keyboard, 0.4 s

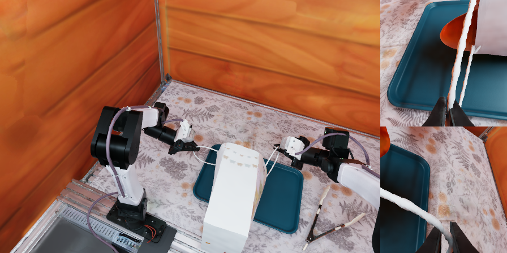R 315 686 514, -67 43 60, 34 -54 77, 9. L 31 724 535, 88 44 -17, -25 12 -96, 4. Camera 849, 1 75 66, 100 -1 0

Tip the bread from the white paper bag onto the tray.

R> d3 f33 w7 k10 j4 x9 L> f18 w2 k9 j4 x4
